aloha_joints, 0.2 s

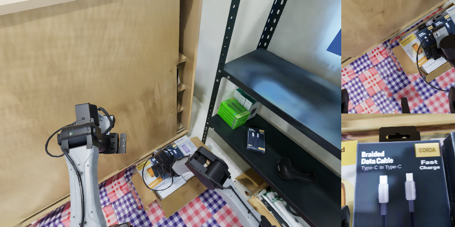R joints 47 145 82 6 10 14, 390 119 268, 51 27 -82, 48 -88 1, 97. L joints 12 77 98 -85 6 11, 272 291 688, 44 -1 -90, 0 -100 1, 98. Camera -90 72 1264, 66 -1 -75, -4 -100 -2
[0.213, 1.350, 1.709, -1.483, 0.102, 0.194, 1.00, 0.817, 2.533, 1.439, 0.111, 0.182, 0.253, 0.98]

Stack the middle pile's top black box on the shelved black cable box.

[0.213, 1.350, 1.709, -1.483, 0.102, 0.194, 1.00, 0.817, 2.533, 1.440, 0.111, 0.184, 0.253, 0.58]
